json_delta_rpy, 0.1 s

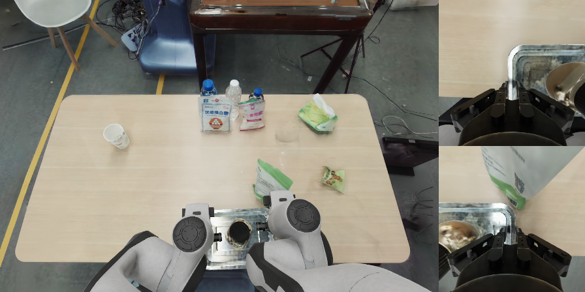R 301 -203 57, 0 0 -100, 7 -100 0, 20. L 258 31 60, 0 0 -100, 7 -100 0, 19. Camera 235 -34 895, 40 2 -92, 3 -100 -1

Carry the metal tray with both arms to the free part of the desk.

{"right": {"position": {"x": 3.3, "y": 10.5, "z": 4.9}, "grip": 0.00}, "left": {"position": {"x": 2.6, "y": 11.1, "z": 4.7}, "rotation": {"roll": 0.0, "pitch": 0.1, "yaw": 0.1}, "grip": 0.00}}
